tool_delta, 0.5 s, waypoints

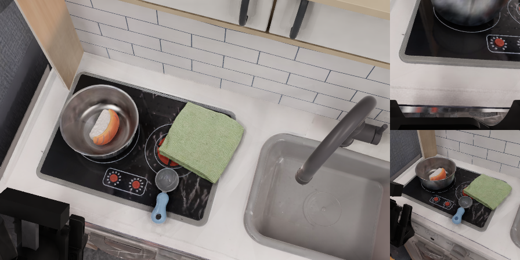R -204 805 122, 23 68 69, 96 -6 -26, 51. Camera 812, 0 93 36, 100 0 0

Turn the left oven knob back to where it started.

R499507503496500499501
